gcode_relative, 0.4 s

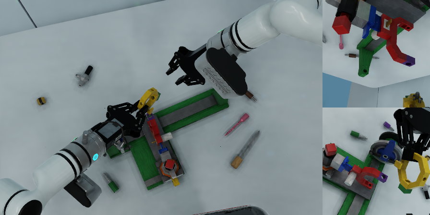R 400 -64 239, 9 53 -84, 78 49 40, 23. L 352 31 221, 47 -73 -49, 79 60 -13, 12. Camera 112 49 1063, 26 -7 -96, -26 -97 0

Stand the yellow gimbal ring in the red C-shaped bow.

T1 G91 G1 X0.1 Y-0.1 Z0.0 A0.0 B0.0 C0.0 S23.6
T2 G91 G1 X-0.3 Y1.5 Z-2.7 A6.7 B-13.8 C-3.4 S0.0
